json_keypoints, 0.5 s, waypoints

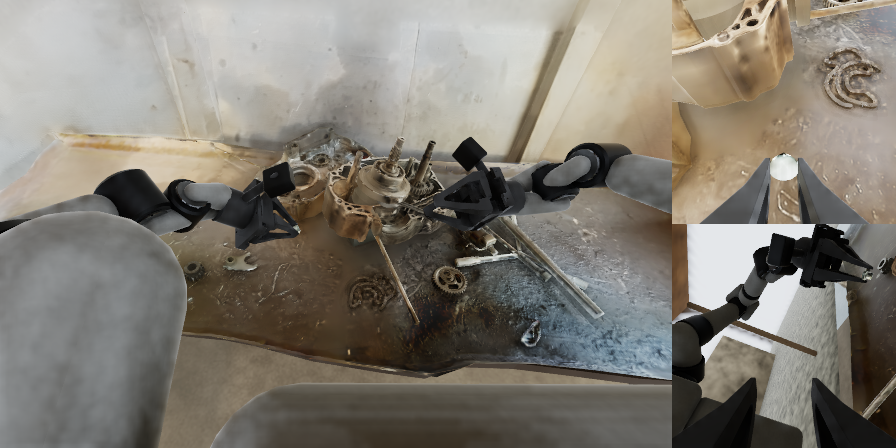R 437 -93 206, -23 97 6, 35 14 -93, 34. L 463 139 127, 24 -70 -67, -97 -19 -15, 16. Base. Camera 62 58 550, 70 0 -72, 1 -100 0
{"right": {"points": [464.6, -209.4, 198.2, 427.4, -96.8, 230.9, 446.4, -88.9, 180.9]}, "left": {"points": [434.3, 223.5, 206.9, 445.1, 135.5, 124.0, 480.6, 142.4, 129.4]}, "base": [0.0, 0.0, 0.000]}

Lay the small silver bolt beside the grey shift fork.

{"right": {"points": [464.5, -209.4, 197.9, 427.0, -96.9, 231.4, 446.5, -88.9, 179.8]}, "left": {"points": [464.8, 220.6, 187.7, 470.3, 166.8, 80.1, 489.7, 171.4, 80.6]}, "base": [0.0, 0.0, -0.001]}
